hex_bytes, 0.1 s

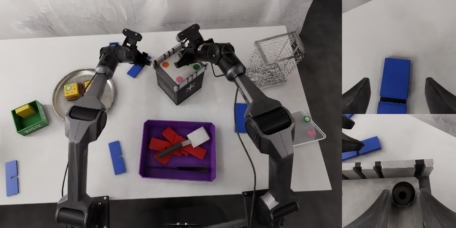R 35 741 549, -44 72 54, 78 0 63, 31. L -152 837 610, 28 79 55, 89 1 -46, 60. Camera 906, -2 93 38, 100 2 0

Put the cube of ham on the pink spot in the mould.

7BF802722802820807B2C800800800800800800658
